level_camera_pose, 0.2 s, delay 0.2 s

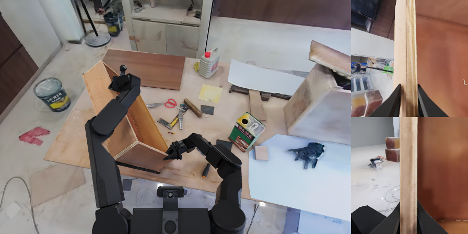R -59 1111 477, -88 7 -47, -47 1 88, 16. L -341 822 755, -79 57 24, 62 73 30, 21. Camera 1278, 0 82 57, 100 -1 0
R485778369412507453453501588016 L415705439421557524562573530021

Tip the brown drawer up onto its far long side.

R492782373410499456456501590000 L431702446423559527564570531019
